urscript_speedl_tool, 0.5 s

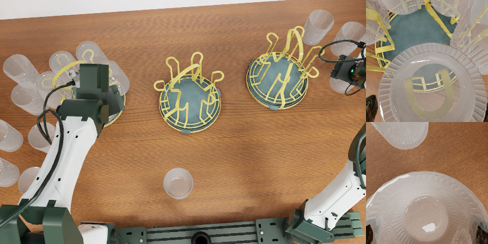R 491 828 452, 23 84 49, 90 0 -43, 77. L -247 757 324, -27 85 45, 90 6 43, 84. Camera 903, -2 94 34, 100 2 0

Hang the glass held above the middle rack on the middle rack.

speedl(in_tool([0.089, -0.024, -0.149, 0.26, -0.06, 0.08]), a=5) # right
rq_move(155) # right
speedl(in_tool([0.038, 0.004, -0.107, -0.29, -0.04, -0.10]), a=5) # left
rq_move(24) # left
